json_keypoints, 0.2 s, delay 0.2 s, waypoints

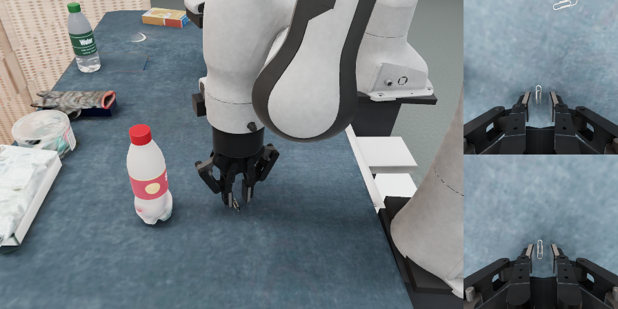R 377 -267 26, 0 0 -100, 48 -88 0, 22. L 315 193 28, -1 0 -100, -91 -42 1, 24. Camera 298 615 468, 5 -76 -64, -100 -7 0
{"right": {"points": [376.9, -266.6, 145.5, 367.0, -248.1, 25.5, 387.5, -285.2, 25.6]}, "left": {"points": [315.5, 193.4, 148.4, 294.9, 184.0, 28.5, 334.9, 202.5, 28.3]}}

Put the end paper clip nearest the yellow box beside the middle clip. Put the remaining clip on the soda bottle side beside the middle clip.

{"right": {"points": [375.5, -263.8, 140.2, 364.8, -245.0, 20.3, 385.1, -282.3, 20.2]}, "left": {"points": [316.7, 193.4, 140.0, 296.5, 184.2, 20.0, 336.5, 202.8, 20.0]}}
